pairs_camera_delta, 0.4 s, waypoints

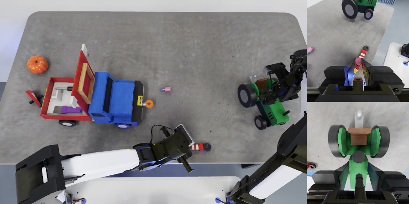R 433 -2 798, -1 41 91, 97 -22 11, 46. L 119 150 760, 60 -2 80, 50 79 -35, 18. Camera 835, 1 -41 -91

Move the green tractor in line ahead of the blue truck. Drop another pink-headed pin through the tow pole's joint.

R: position x=-38 y=+3 z=+0 rotation rx=-0.9 ry=-11.6 rz=-23.9 grip=-46 | L: position x=+0 y=+1 z=+6 rotation rx=+0.2 ry=-0.2 rz=-0.8 grip=-18
